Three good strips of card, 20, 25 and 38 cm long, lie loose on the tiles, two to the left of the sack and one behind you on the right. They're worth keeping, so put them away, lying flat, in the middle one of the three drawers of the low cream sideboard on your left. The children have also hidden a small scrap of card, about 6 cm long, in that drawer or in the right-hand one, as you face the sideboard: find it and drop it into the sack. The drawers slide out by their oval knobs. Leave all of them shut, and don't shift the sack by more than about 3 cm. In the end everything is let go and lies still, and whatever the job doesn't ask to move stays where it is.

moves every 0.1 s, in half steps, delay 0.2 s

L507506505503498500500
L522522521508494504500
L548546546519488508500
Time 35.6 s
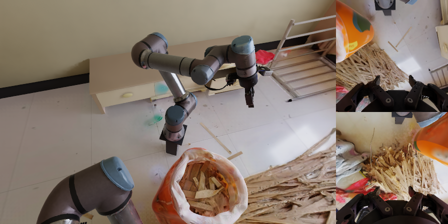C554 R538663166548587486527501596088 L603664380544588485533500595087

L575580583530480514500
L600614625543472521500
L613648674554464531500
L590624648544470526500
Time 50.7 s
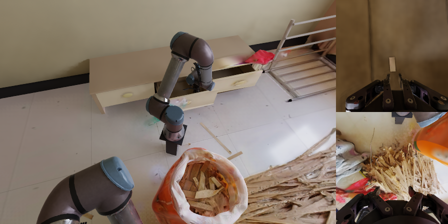C554 R538663166548587486527501596088 L564802519500600500479500598029

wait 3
L492504496498498501500
L484508493
L478514492500496500500
L476518489
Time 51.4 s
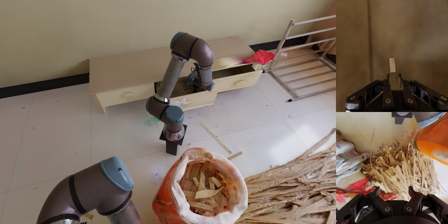C554 R538663166548587486527501596088 L564803518500600500479500598029

L473520489500494500500
L474520487
L476518489
L478516489500496500500
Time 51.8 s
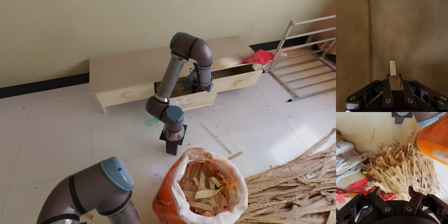C554 R538663166548587486527501596088 L561804517500600500477500597029

L480516491
L482514491
L484514493500496500500
L485512494
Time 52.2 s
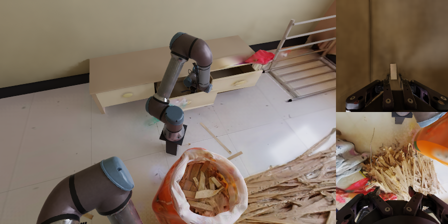C554 R538663166548587486527501596088 L558806516500600500476500597029

L488512494
L491508495
L493510495
L496510498
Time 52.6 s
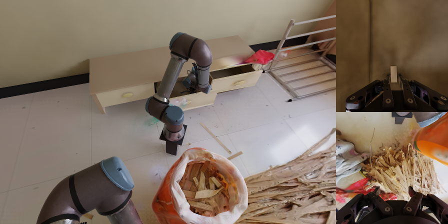C554 R538663166548587486527501596088 L557807516500600500475500597029

L496510498
L499512498
L499510498
L500510500
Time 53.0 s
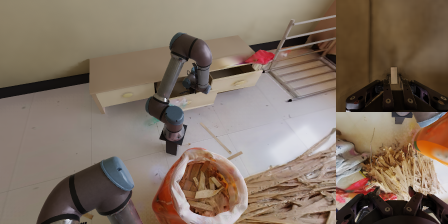C554 R538663166548587486527501596088 L556808515500600500474500597029

L500508500
L500508500
L500508500
L500510500
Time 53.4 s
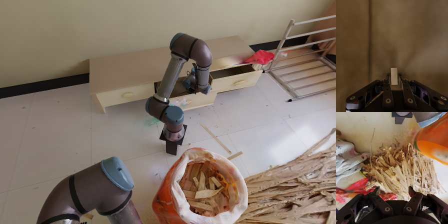C554 R538663166548587486527501596088 L556809515500600500474500597029

L500508500
L500508500
L501508502
L501506502
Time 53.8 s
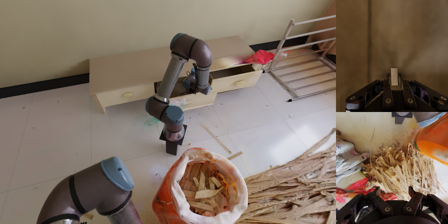C554 R538663166548587486527501596088 L556810515500600500474500597029

L501506502
L501506502
L500504500
L500504500
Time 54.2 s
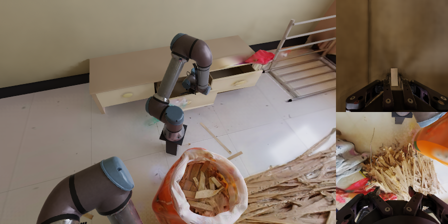C554 R538663166548587486527501596088 L556811515500600500474500597029

L500504500
L500504500
hold
hold
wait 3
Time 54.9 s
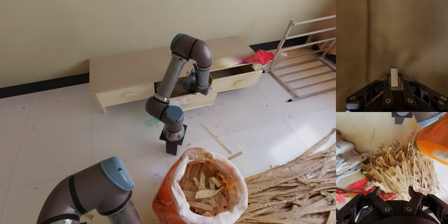C554 R538663166548587486527501596088 L556811515500600500474500597029

L500500500500500500471
L500500500500500500471
L500500500500500500471
hold
L500498500500500500478
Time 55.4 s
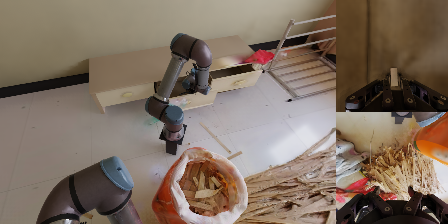C554 R538663166548587486527501596088 L556811515500600500474500597026

L499494498500500500480
L499494498500500500480
L499494498500500500480
L500496500
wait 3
L500482500
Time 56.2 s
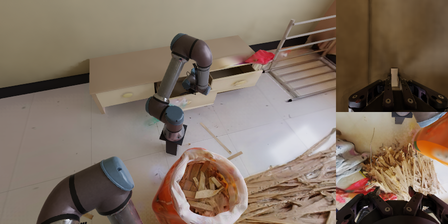C554 R538663166548587486527501596088 L556811515500600500474500597020

L500466500
L500418500500504500490
L500376500500510500490
L502340496500516500490
L502318493500522500490
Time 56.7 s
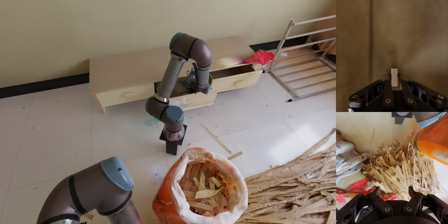C554 R538663166548587486527501596088 L556806515500600500474500597020

L502356493500518500490
L509354480500520500490
L515350467500522500490
L525342446500524500490
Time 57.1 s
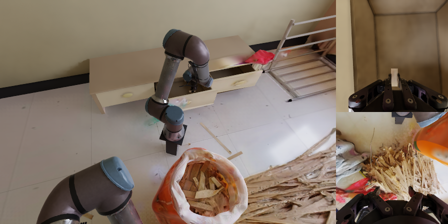C554 R538663166548587486527501596088 L556789515500600500480500598020

L536336427500526500490
L531374436500520500490
L538382420500520500490
L545388406500522500490
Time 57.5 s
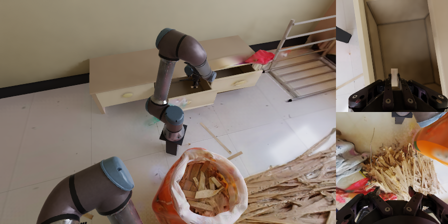C554 R538663166548587486527501596088 L558771511500600500489500599020

L554386386500524500490
L563382371500526500490
L550410397500520500490
L552410393500520500490
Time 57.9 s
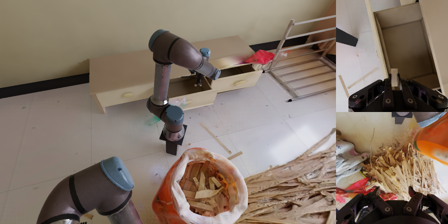C554 R538663166548587486527501596088 L564754499500600500499500600020

L554406389500520500490
L559396377500522500490
L565388364500524500490
L551412394500520500490
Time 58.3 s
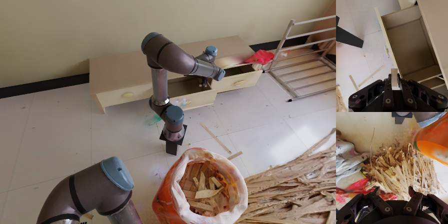C554 R538663166548587486527501596088 L571743486500600500508500600020

L554408392500520500490
L555406388500522500490
L562394377500524500490
L566386366500526500490
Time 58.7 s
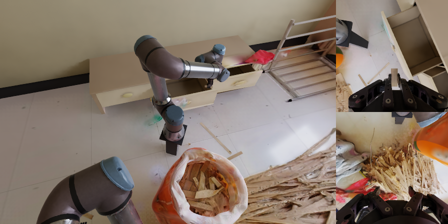C554 R538663166548587486527501596088 L577732473500600500516500599020

L553410395500520500490
L554408392500520500490
L555404388500520500490
L561394375500522500490
